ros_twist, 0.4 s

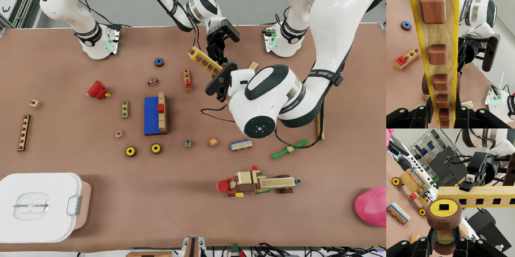R 311 126 233, 100 9 -4, 8 -62 78, 31. L 389 146 290, -80 -7 -60, -48 67 56, 32. Camera 830 28 933, -35 -2 -94, 0 100 -2

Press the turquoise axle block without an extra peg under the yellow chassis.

right_twist: {linear: {x: -0.001, y: -0.002, z: -0.001}, angular: {x: 0.00, y: 0.00, z: -0.01}}
right_gripper: {position: 0.000}
left_twist: {linear: {x: 0.001, y: 0.000, z: 0.001}, angular: {x: 0.00, y: 0.00, z: 0.00}}
left_gripper: {position: 0.000}
